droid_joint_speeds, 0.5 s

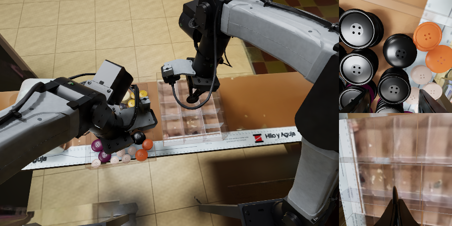R joints 24 123 105 -81 -13 -66, 329 -83 88, -22 15 -96, 97 1 -23, 4. L joints -31 89 55 -47 5 41, 239 115 56, 8 -16 -98, -95 -31 -3, 47. Camera 68 40 558, 41 -10 -91, -12 -99 5

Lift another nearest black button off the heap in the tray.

[0.01, 0.00, -0.19, 0.20, 0.00, 0.01, 1.00, 0.01, 0.05, 0.00, 0.00, 0.00, 0.00, 0.52]
